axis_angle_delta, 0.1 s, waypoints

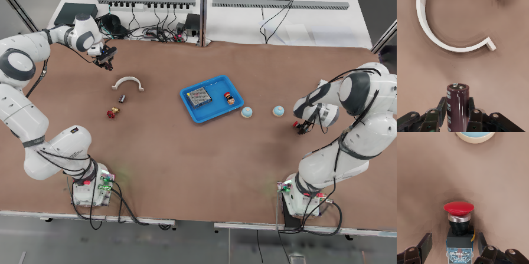R 333 -595 19, -2 1 -100, 83 -56 -2, 63. L 669 581 97, 2 0 -100, -80 60 -1, 29. Camera -307 -29 1182, 45 2 -89, 5 -100 0

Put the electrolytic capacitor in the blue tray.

right position: 0.5 -0.9 -0.4; rotation: -0.59 -0.69 -0.42 1.1; gripper: 6.3
left position: -5.0 -9.6 3.7; rotation: -0.01 0.09 1.00 11.7; gripper: 0.0
